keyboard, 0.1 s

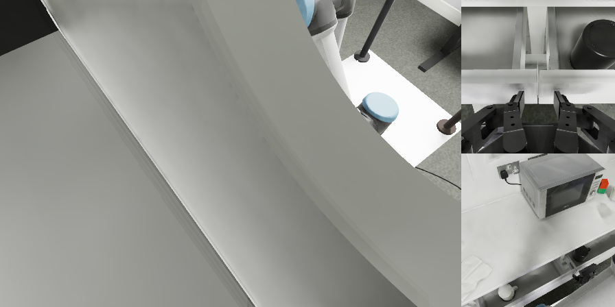R 63 1123 684, -46 82 -34, -60 0 80, 40. Camera 1037, 0 89 46, 100 0 0

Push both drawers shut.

> a10 s8 x1
